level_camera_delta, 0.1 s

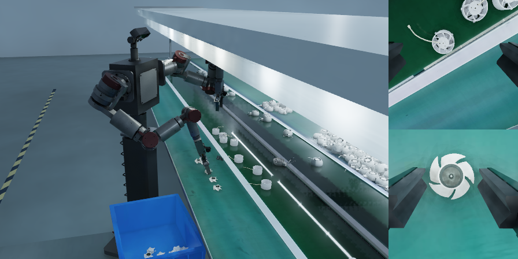R 74 852 1692, 31 95 4, 14 0 -99, 51. L 172 689 2288, 1 100 -1, -34 0 -94, 83. Camera 871, 0 34 94, 100 0 0

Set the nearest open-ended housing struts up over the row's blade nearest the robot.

R500489500500500500509 L500500500
